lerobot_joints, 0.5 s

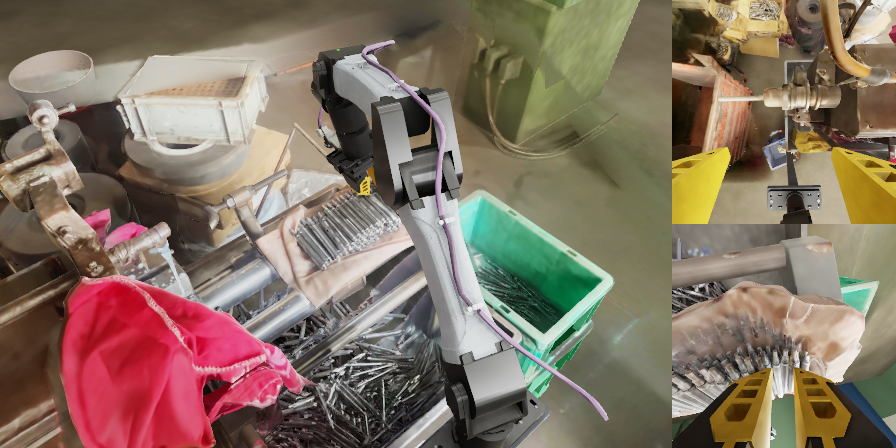R joints -19 145 133 -85 14 -10, 423 -495 37, -19 -19 -96, -11 -97 22, 17. L joints 13 78 97 -83 7 11, 280 353 296, 46 -1 -89, 0 -100 1, 93. Camera -102 4 706, 53 -43 -73, -63 -78 -1
{"right_j1.pos": -18.7, "right_j2.pos": 145.4, "right_j3.pos": 133.2, "right_j4.pos": -84.8, "right_j5.pos": 14.2, "right_j6.pos": -10.2, "right_grip.pos": 18, "left_j1.pos": 12.9, "left_j2.pos": 77.9, "left_j3.pos": 97.3, "left_j4.pos": -82.7, "left_j5.pos": 6.9, "left_j6.pos": 11.3, "left_grip.pos": 100}

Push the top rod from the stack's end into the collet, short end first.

{"right_j1.pos": -19.4, "right_j2.pos": 146.8, "right_j3.pos": 132.1, "right_j4.pos": -83.2, "right_j5.pos": 15.6, "right_j6.pos": -10.6, "right_grip.pos": 18, "left_j1.pos": 12.9, "left_j2.pos": 77.9, "left_j3.pos": 97.3, "left_j4.pos": -82.7, "left_j5.pos": 6.9, "left_j6.pos": 11.3, "left_grip.pos": 100}
